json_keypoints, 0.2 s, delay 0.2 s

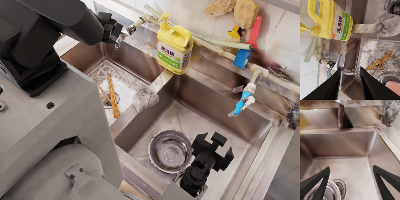R 446 -249 255, 94 0 -35, -1 -100 -2, 89. L 496 240 446, 55 -31 -77, -83 -14 -54, 38. Camera 17 -264 1041, 45 33 -83, 60 -80 0
{"right": {"points": [334.1, -248.5, 297.3, 446.8, -193.9, 256.1, 446.1, -303.2, 254.1]}, "left": {"points": [429.5, 277.1, 539.0, 471.3, 235.9, 430.4, 519.9, 244.0, 461.7]}}

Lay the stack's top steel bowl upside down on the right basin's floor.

{"right": {"points": [334.1, -248.5, 297.3, 446.8, -194.1, 256.1, 446.1, -303.0, 254.1]}, "left": {"points": [415.4, 278.2, 541.4, 455.7, 237.4, 431.7, 506.0, 246.1, 463.4]}}
